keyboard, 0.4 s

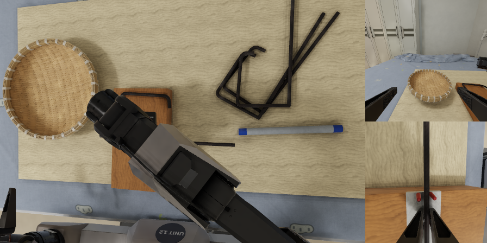R -226 659 -56, -9 98 -19, -2 -19 -98, 8. L -537 486 -163, -4 29 96, 100 -2 4, 94. Camera 736, -22 98 -1, 98 22 0

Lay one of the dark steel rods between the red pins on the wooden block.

R> d3 r3 w1 j1 z18
